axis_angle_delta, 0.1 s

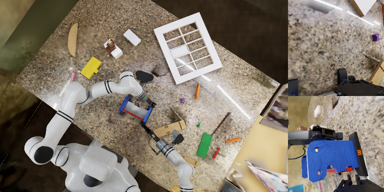R 260 -75 47, 23 83 -51, -13 -49 -86, 16. L 375 -63 55, -7 -41 -91, 5 -91 41, 3. Camera 292 -54 1163, 10 5 -99, 48 -88 1

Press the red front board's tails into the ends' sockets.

right position: 0.0 0.1 0.1; rotation: 0.92 0.20 0.34 0.3; gripper: 1.5
left position: 0.2 0.0 0.0; rotation: -0.15 -0.67 0.73 0.5; gripper: 0.4
